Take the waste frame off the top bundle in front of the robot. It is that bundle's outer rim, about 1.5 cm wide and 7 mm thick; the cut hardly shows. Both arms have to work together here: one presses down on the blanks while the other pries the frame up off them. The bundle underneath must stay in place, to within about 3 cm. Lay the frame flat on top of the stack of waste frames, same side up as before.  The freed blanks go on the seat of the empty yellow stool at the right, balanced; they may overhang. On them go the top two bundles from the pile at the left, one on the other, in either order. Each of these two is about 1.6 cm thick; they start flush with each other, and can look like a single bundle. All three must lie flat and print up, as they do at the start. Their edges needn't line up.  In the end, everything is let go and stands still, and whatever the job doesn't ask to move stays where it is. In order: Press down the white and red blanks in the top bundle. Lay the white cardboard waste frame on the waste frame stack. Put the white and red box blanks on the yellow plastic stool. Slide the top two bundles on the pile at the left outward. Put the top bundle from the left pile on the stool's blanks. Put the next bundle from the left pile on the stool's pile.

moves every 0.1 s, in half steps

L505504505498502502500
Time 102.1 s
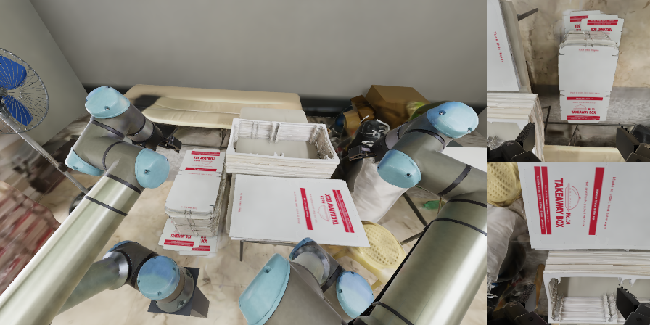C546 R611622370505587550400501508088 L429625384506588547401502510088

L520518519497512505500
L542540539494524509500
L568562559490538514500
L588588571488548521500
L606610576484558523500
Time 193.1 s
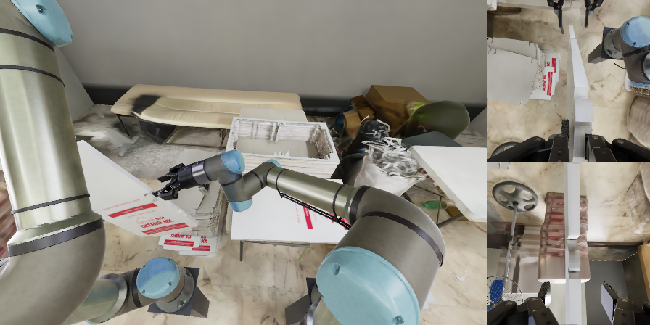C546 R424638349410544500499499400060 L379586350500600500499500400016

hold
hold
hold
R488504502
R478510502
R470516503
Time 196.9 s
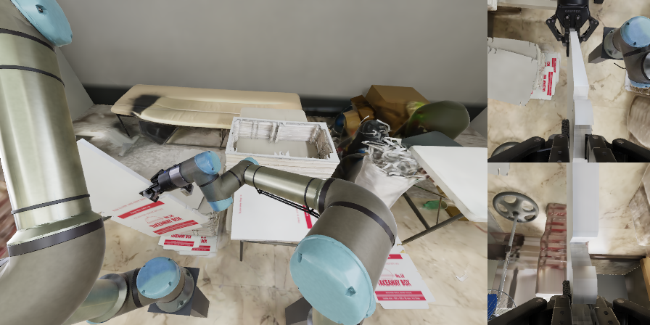C546 R409646350415553501499500400016 L379586350500600500499500400016

R531484500501500486490
R531482500502500487490
R529482501502502487490
R529482501500500488490
R521488502500500490490
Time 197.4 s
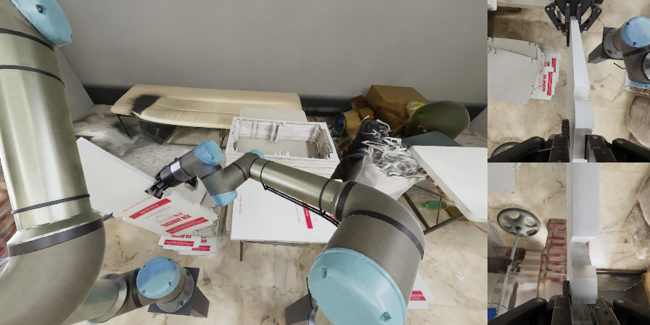C546 R415642349421561501499500400016 L379586350500600500499500400016

R541472501501500482490
R561456501500500469490
R581436499501500459490
R578430502499500460490
R571424501501500461490
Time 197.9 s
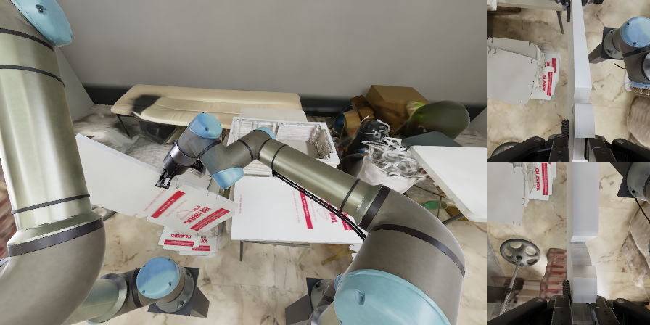C546 R430631349439579500499500400016 L379586350500600500499500400016

R567420502501500461490
R561416501501500461490
R557412500501500459490
R547412501501500459490
R543408500501500459490
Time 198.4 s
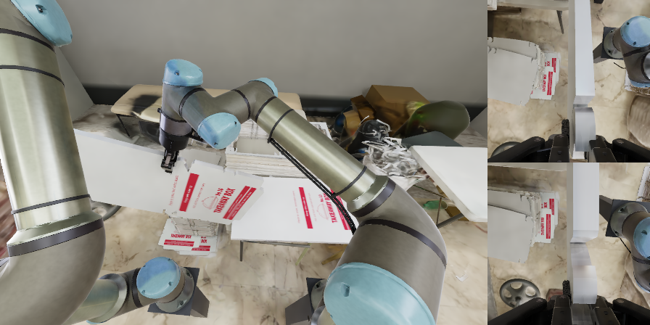C546 R443612349467595500499500400016 L379586350500600500499500400016

R531424500500500467490
R522438500500500476490
R508470501500500488490
R502486500
hold
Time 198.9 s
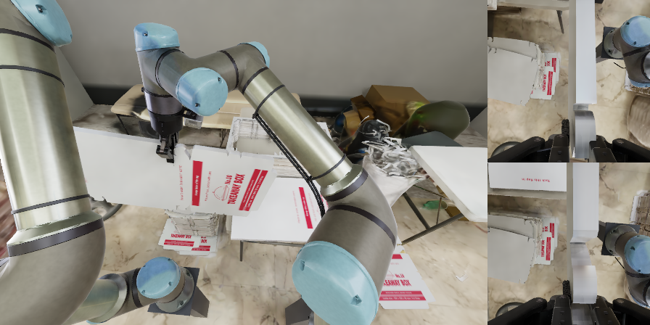C546 R447603349481598500499500400016 L379586350500600500499500400016

hold
hold
R498498500501500494490 L500502500500500500540
R500498500502500487490 L500502500500500500540
R506494501502500475490 L496496499500500500540
R516490501500500469490 L490488500500500500540
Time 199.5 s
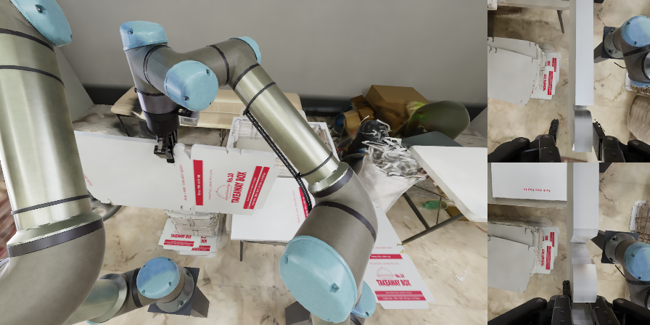C546 R448602349492600500499500400016 L378585350500600500499500400045

R527480501500500476490 L480476500500500500536
R535476502499500486490 L474468501500500500523
R545468500 L465458500500500500510
R551464503 L462454501
R537476501 L472468501
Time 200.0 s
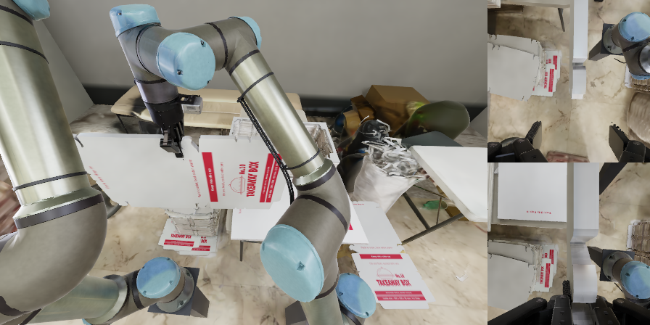C546 R456597349501600499500499400016 L372577350500600501499501400075

R516486501 L488488500
hold
hold
hold
hold
R505500507500502502490
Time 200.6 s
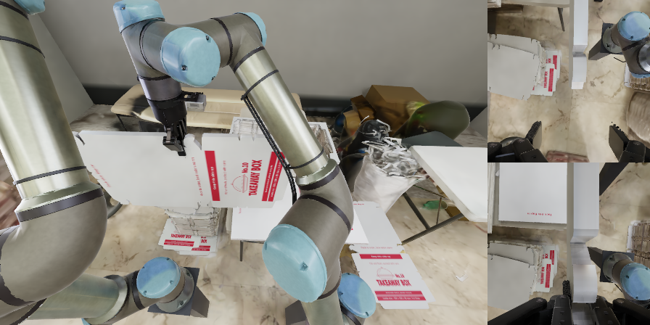C546 R457596349501600499499499400016 L371576350500600500499500400075

R518502529500506500490
R540504564498514500490
R565504600498520498490
R593510629494528499490
R619512649494532499490
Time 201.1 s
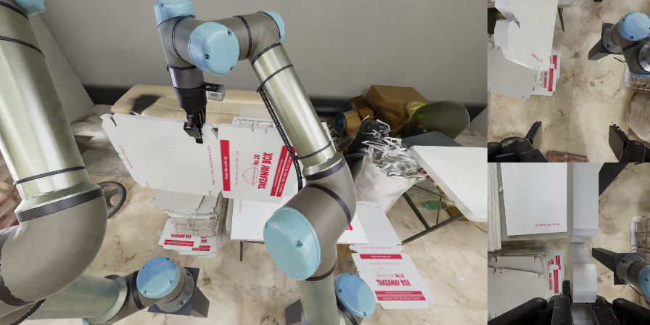C546 R470597368501600497485497401016 L371576350500600500499500400075

R648514664492538499490
R678516670492542501490
R708518669490548502490
R735518662491550504490
R759516647491552504490
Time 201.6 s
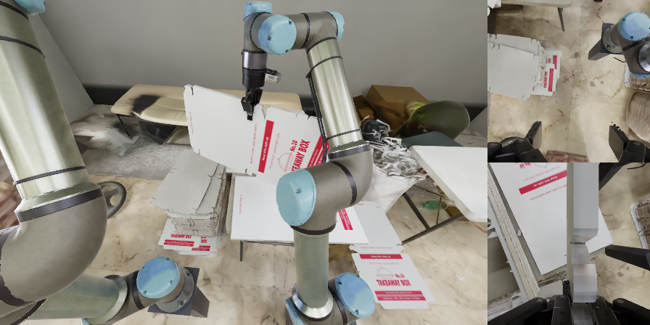C546 R515601406497600491452490413016 L371576350500600500499500400075

R780518627491554504490
R796520602489556506490
R693512556493536505490
R696512537495534505490
R717512521495538507490
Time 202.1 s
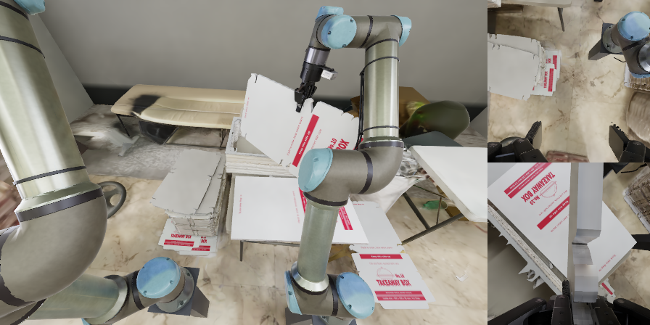C546 R568604423489599487426483435017 L371576350500600500499500400075

R703510517495534505490
R697510500497534505490
R702512481496538509481
R782516462496550509483
R760512446498548509483
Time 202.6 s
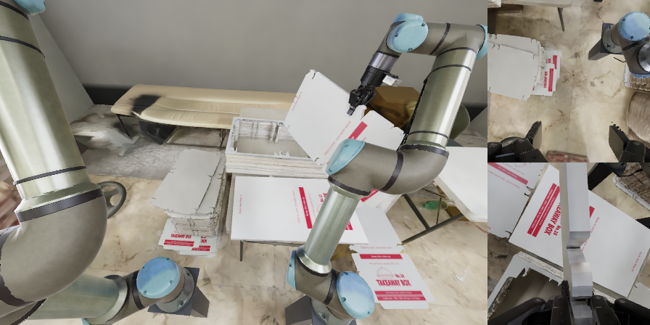C546 R622607421480597489410477463018 L371576350500600500499500400075

R723512430498542509482
R698510425498538509483
R665512427499532508485
R630510435499526508485
R592506448501520504485
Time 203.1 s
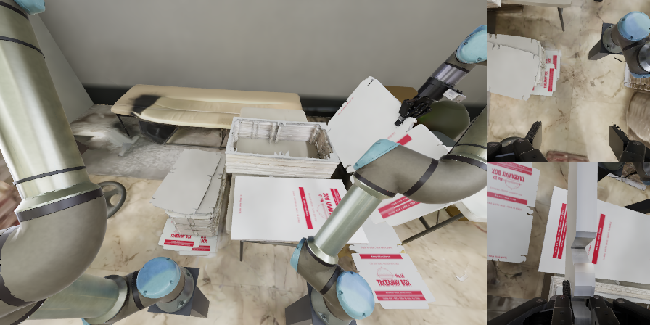C546 R661609405472596494405472488016 L371576350500600500499500400075

R555500465500512502490
R524502485
R503498495
hold
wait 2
R527510491500504502490
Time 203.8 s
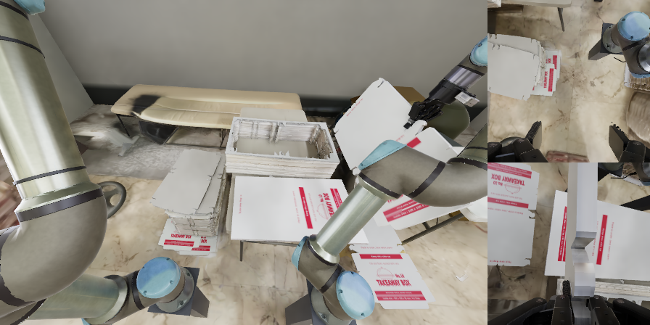C546 R667609402471596496405471492016 L371576350500600500499500400075

R599542461501512504490
R691586414501522504490
R753624364501530506490
R672588397499522504490
R657588379501522506490
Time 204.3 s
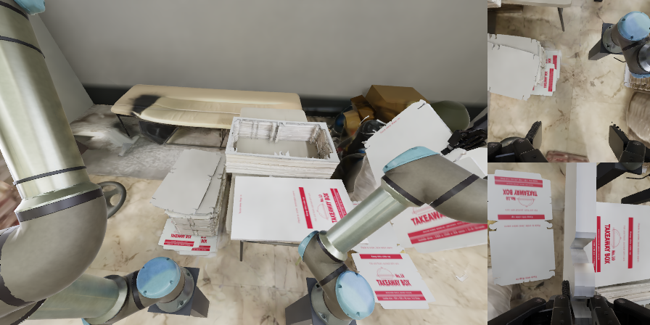C546 R704627382468595501405468507019 L371576350500600500499500400075

R634584378501520506483
R640590364503522506480
R565544435500510502484
R511514484500502502482
R498498500500500500478
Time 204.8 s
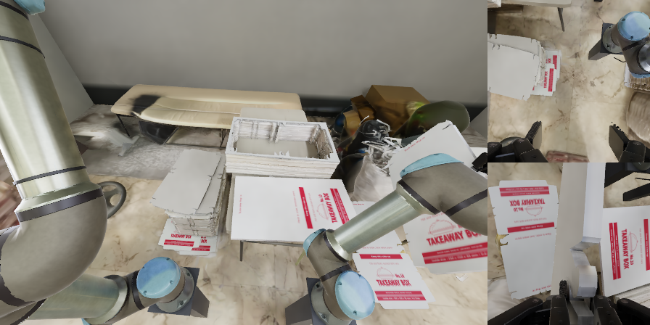C546 R723639365466594506407466516021 L371576350500600500499500400075

R500502500500500500478
R500498498500500500480
R500498498500500500483
R500498500500500500484
R500500500500500500484
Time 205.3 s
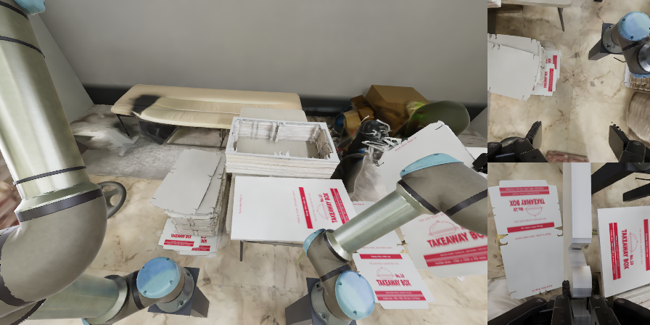C546 R723639365466594506407466516016 L371576350500600500499500400075

R500500500500500500484
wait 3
R502508502
R509532502500506502490
R518570507501512504490
R520608509501520506490
R520636509501522506490
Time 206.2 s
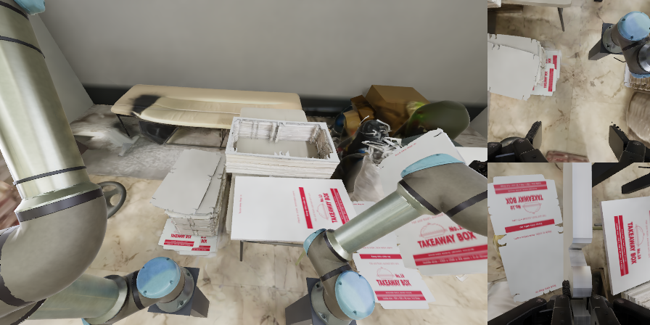C546 R726653366464593509410463523016 L371576350500600500499500400075

R511658504501526508490
R498674502500528510490
R481684497500530512490
R464686494500532512490
R451680489500530512490
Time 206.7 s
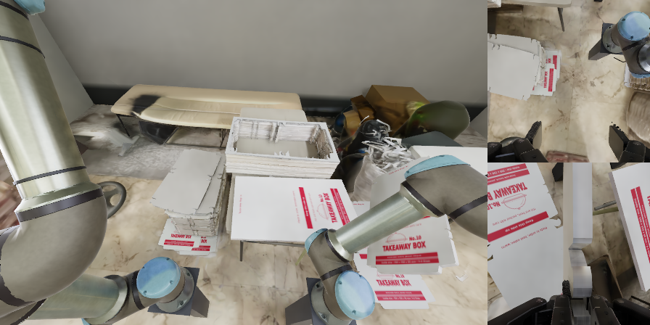C546 R723693365460590517420456542016 L371576350500600500499500400075

R439660489500528512490
R434638486500524510490
R435614488502522510490
R445584490501518506490
R465550496501512504490
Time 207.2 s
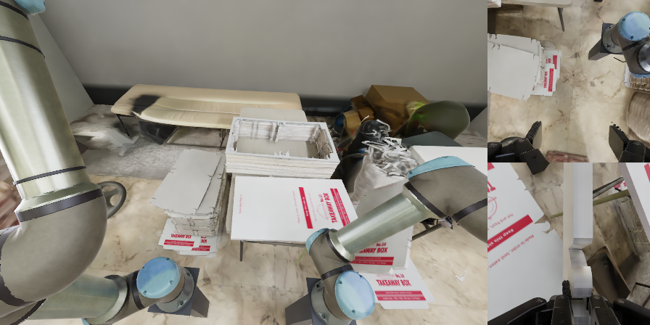C546 R709721363457587525432451555016 L371576350500600500499500400075

R484520499
R498504500
hold
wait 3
R506510497502500502490
R511520492503500504490
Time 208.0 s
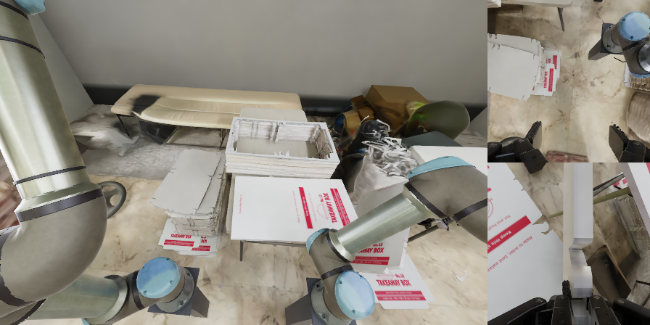C546 R709723362457587526433451556016 L371576350500600500499500400075

R516526487
R516526487503500504490
R516526487503500504490
R516528487505500505490
R514528487
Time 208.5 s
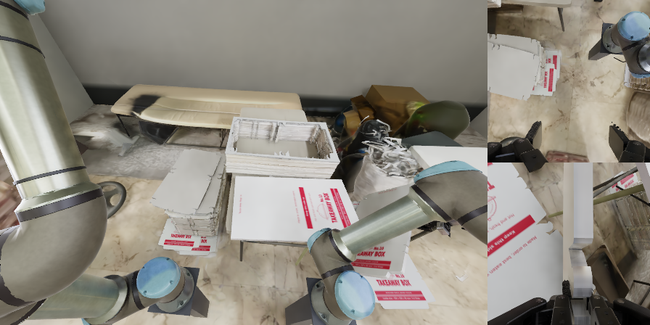C546 R712729359455585528435447554016 L371576350500600500499500400075

R512524490
R516520489503500506490
R520518486506498509490
R521520482508500511490
R519520482508500509490
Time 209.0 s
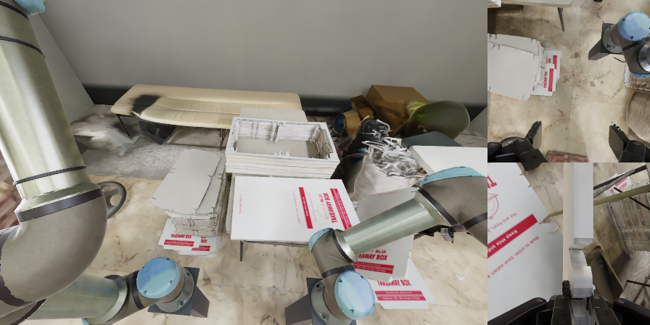C546 R716733356450581531437442552016 L371576350500600500499500400075

R519520482508500509490
R521518484508500509490
R519520484508500509490
R519520484508500509490
R512514490505500507490
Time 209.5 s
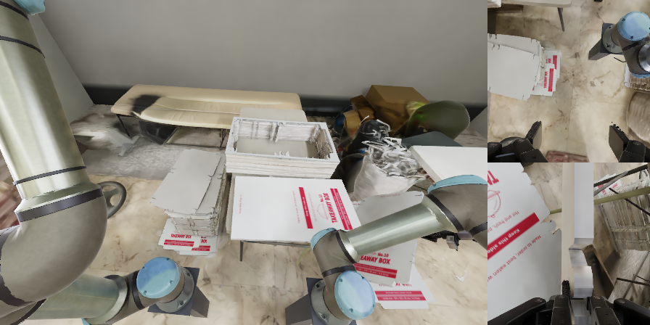C546 R721737352445576536441435548017 L371576350500600500499500400075

R512514490505500507490
R512516488505500507490
R517522485508500509490
R517524485506500509490
R517524485506500511490
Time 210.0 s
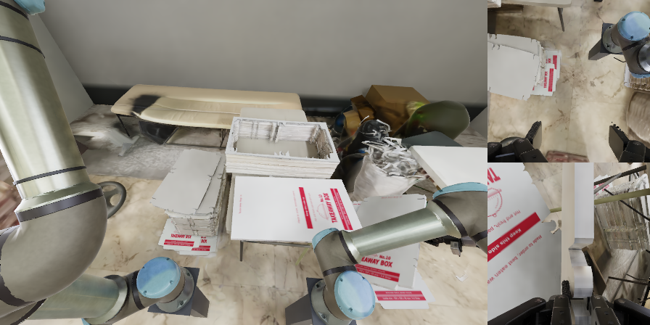C546 R724741349441571539446429545017 L371576350500600500499500400075

R516526485508498511490
R516526485508500511490
R516524485508500509490
R510516490503500506490
R508518490505500505490
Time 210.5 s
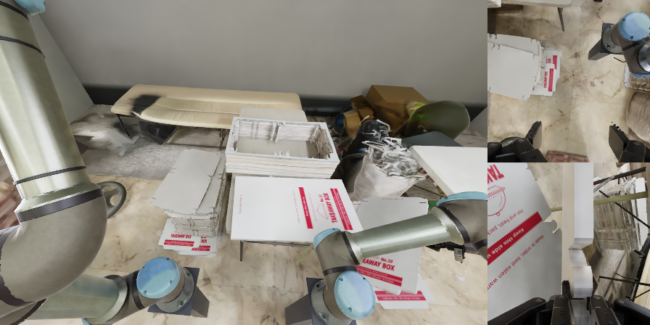C546 R728745346437565543450424541017 L371576350500600500499500400075

R510522490505500507490
R514528487508500509490
R514528487506498509490
R512528488506500509490
R512528488506500511490
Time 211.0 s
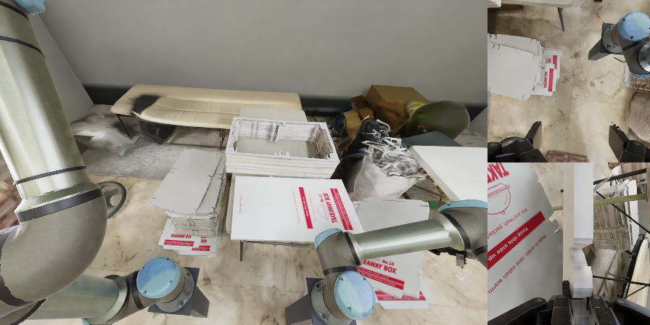C546 R732750344433559546454419538016 L371576350500600500499500400075

R510528486508500511490
R512528488508498511490
R506520491505500507490
R507520493503500508490
R504522491505500507490
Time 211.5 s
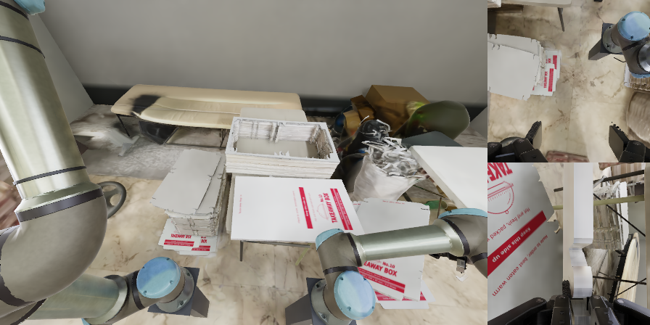C546 R734755341430553548459415534016 L371576350500600500499500400075

R510530490508500509490
R508532488508500509490
R510532490506500509490
R508530490506498509490
R508530488506498509490
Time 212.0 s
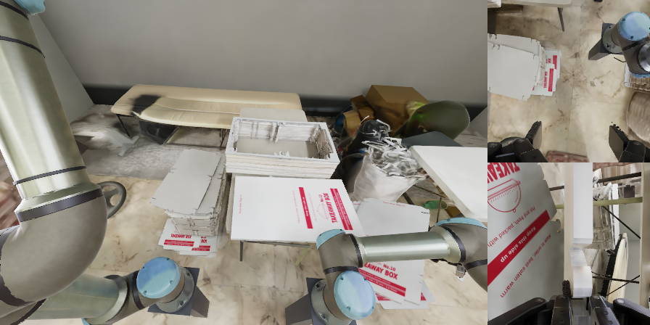C546 R737761339427546551465411529016 L371576350500600500499500400075

R508530488508500511490
R504522491505500507490
R503522493505500507490
R503524493503500508490
R507532493506500509490
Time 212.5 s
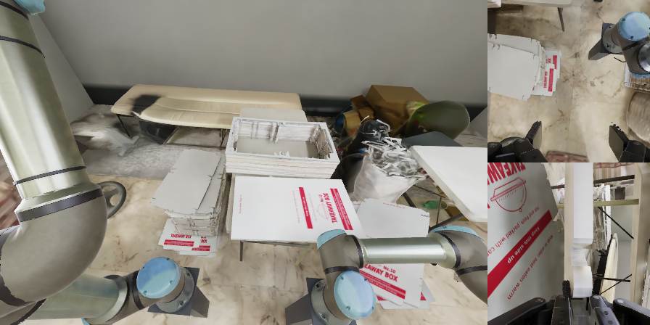C546 R739766337425539553470408525016 L371576350500600500499500400075

R507534493506500509490
R505534493508498509490
R504534491508498509490
R504534491508500511490
R504534491506500511490
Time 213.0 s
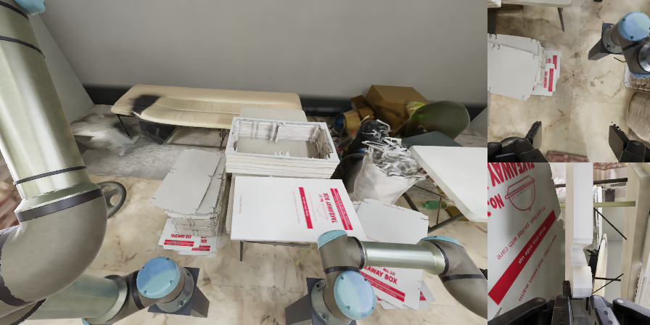C546 R741773335422531555476405520016 L371576350500600500499500400075

R503522493503500508490
R501522494498498498525
R501526494493500493525
R504534491490500490525
R507532493490500490516
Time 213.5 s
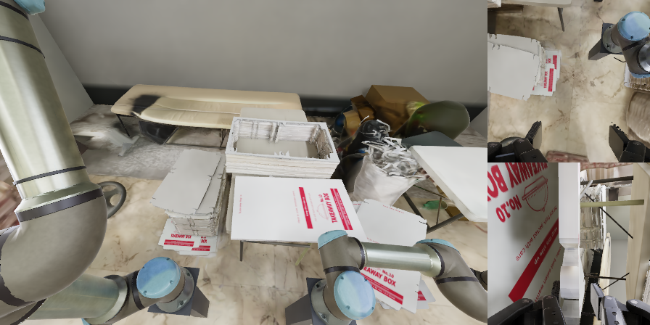C546 R743779334423535554473406523039 L371576350500600500499500400075

R508530490492498487500
R508530490490498488500
R505520493493498493500
R503522495492500491505
R502526498492502489505
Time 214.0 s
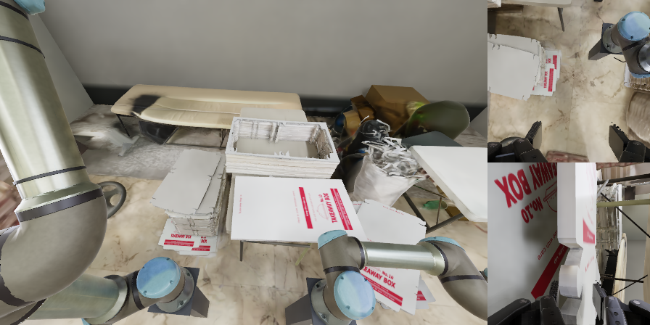C546 R744785333427544552466410528043 L371576350500600500499500400075

R499536496489504484505
R503534495489504484500
R501528496491504485500
R510518490494504489500
R517508485494504491500
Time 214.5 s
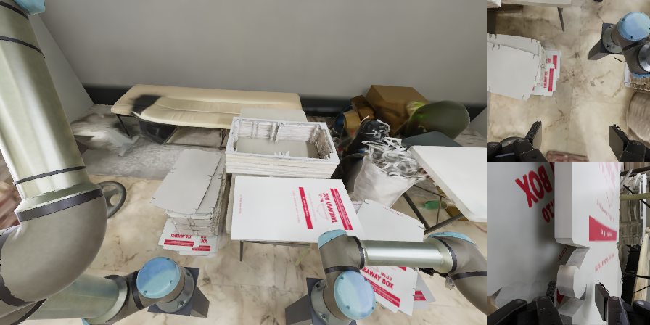C546 R746791332434555551457417535046 L371576350500600500499500400075

R524504477494504491500
R522504478494504489500
R540476462494502491500
R558450449494500491500
R537412471492494487500
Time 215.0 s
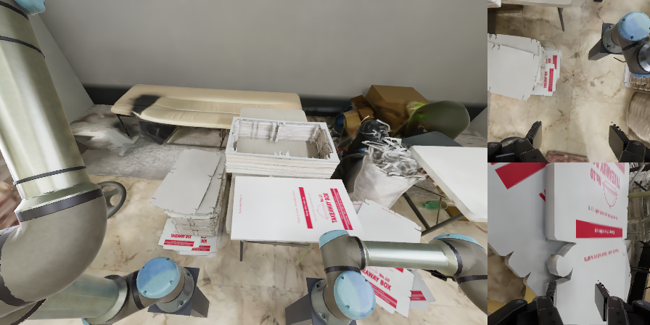C546 R755786324440562550452422540046 L371576350500600500499500400075

R495398505490486481500
R458388538490484481500
R449392544491486485500
R440400548492488489500
R436402549492488489500
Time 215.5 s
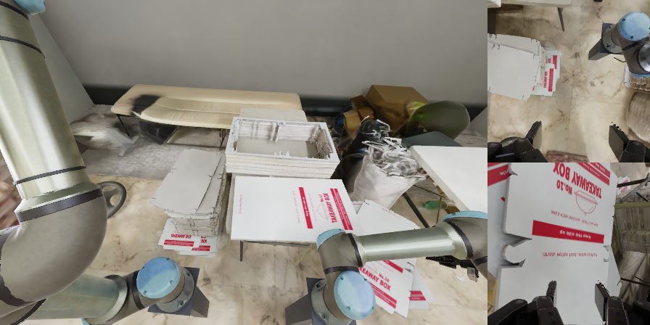C546 R747761332444573540439431539046 L371576350500600500499500400075

R432406549494490491514
R428406550494492491514
R426408548494492491514
R423408547494492491500
R423410543495492493500
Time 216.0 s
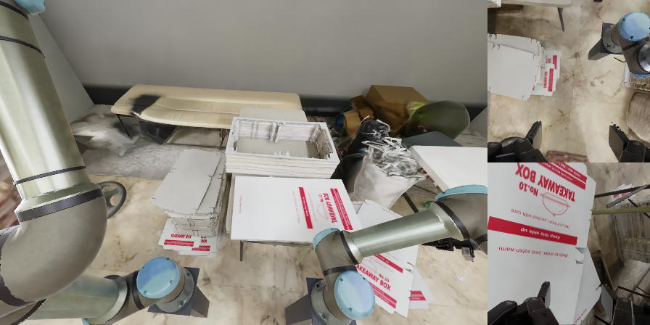C546 R731739343447578533431438537060 L371576350500600500499500400075

R421410543495492493500
R418412542495492493500
R416412540497492492500
R413414536497494492500
R413414536495494493500
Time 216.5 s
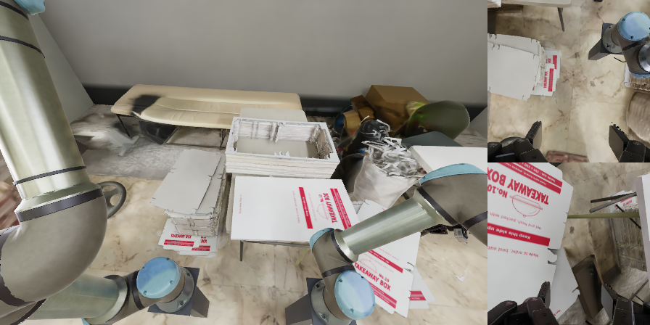C546 R712718353450582528426443535060 L371576350500600500499500400075

R411416535495494495500
R410414533495494495500
R408416529497494494500
R408416529495494493500
R407418525495494495500
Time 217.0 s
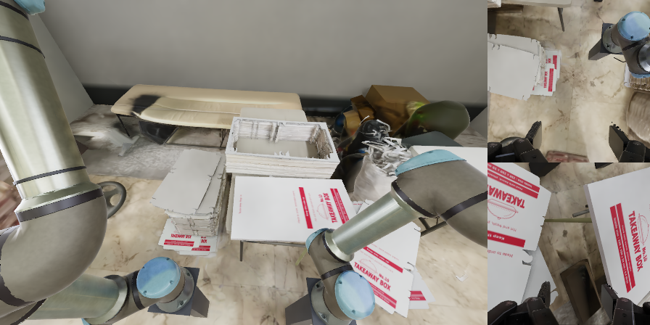C546 R692698361453585524422448533060 L371576350500600500499500400075

R405418526495494495500
R404418522497494494500
R402420520497494494500
R403420516495494495500
R401420516495494495500
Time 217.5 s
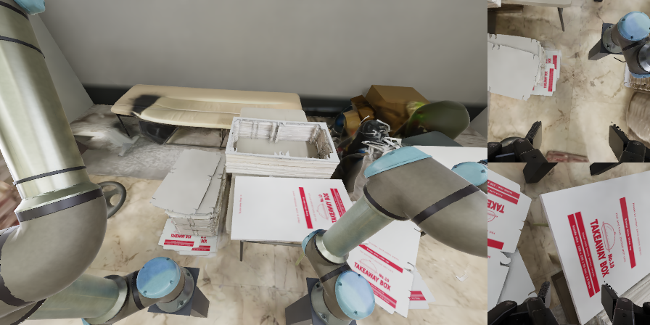C546 R670678366456588520418452531060 L371576350500600500499500400075

R401420514495494495500
R401422512497494494500
R438452505497496496500
R474482501
R499506496
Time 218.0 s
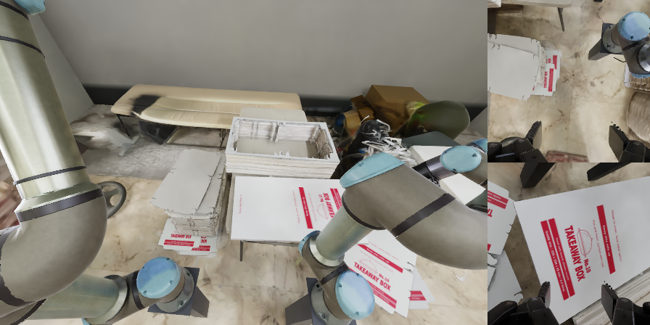C546 R656666368459589518416455529060 L371576350500600500499500400075

R500506498
R500506498
hold
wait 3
L498504511500496498500
L489516541501490496500
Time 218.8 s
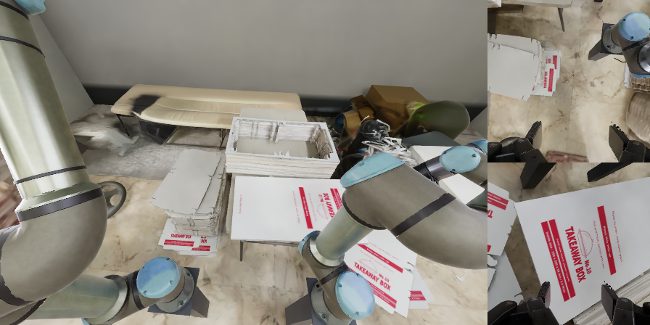C546 R656667368458589517416455529060 L371576351501600500500500400075

L475536586505478493500
L461560631508468488500
L447586666509456484500
L437610689509450480500
L428632703508444476500
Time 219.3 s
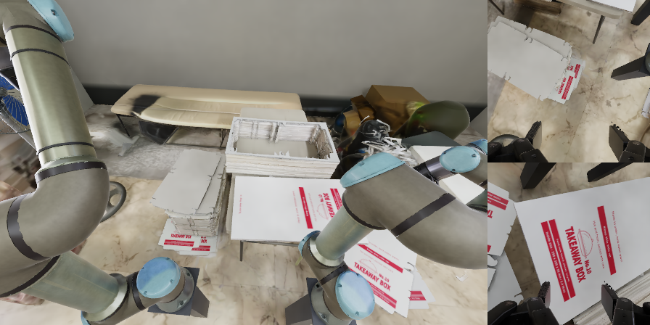C546 R656667368458589517416455529060 L360593384510599508530505405075

L422654706509440472500
L417674702509436470500
L417692690506436468500
L418700672504438469500
L424704648502442467500
